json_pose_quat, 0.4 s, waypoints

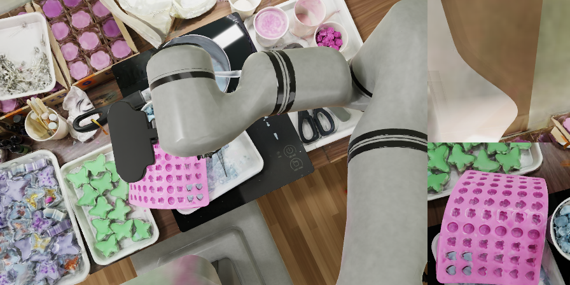R 234 -171 155, 0 1 -100, 97 -26 -1, 21. L 531 322 150, 80 -23 -56, -28 -96 -1, 66. Camera 164 -171 771, 8 -2 -100, -42 -91 -1
{"right": {"position": [0.234, -0.171, 0.155], "rotation": [0.004, -0.794, -0.608, 0.000], "gripper": 0.021}, "left": {"position": [0.531, 0.322, 0.150], "rotation": [0.060, 0.874, -0.129, 0.464], "gripper": 0.066}}

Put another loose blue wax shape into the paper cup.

{"right": {"position": [0.204, -0.209, 0.091], "rotation": [0.003, -0.796, -0.606, 0.001], "gripper": 0.022}}
